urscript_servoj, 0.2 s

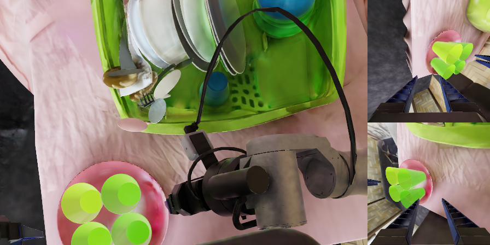R joints -37 -40 46 -142 -53 88 -11, 198 2 118, 9 47 -88, 11 -88 -46, 60. L joints -35 109 -65 -117 134 49 92, 184 296 118, -9 -51 -85, 11 -86 50, 60. Camera 182 1 974, 18 -4 -98, -21 -98 0
servoj([-0.6430, -0.6977, 0.8004, -2.4740, -0.9330, 1.5434, -0.1980]) # right
rq_move(106) # right
servoj([-0.6034, 1.9052, -1.1350, -2.0462, 2.3363, 0.8470, 1.6039]) # left
rq_move(106) # left

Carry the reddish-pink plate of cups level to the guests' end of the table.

servoj([-0.6515, -0.7015, 0.7885, -2.4914, -0.9391, 1.5549, -0.1880]) # right
rq_move(102) # right
servoj([-0.6062, 1.9221, -1.1315, -2.0491, 2.3515, 0.8556, 1.6109]) # left
rq_move(102) # left
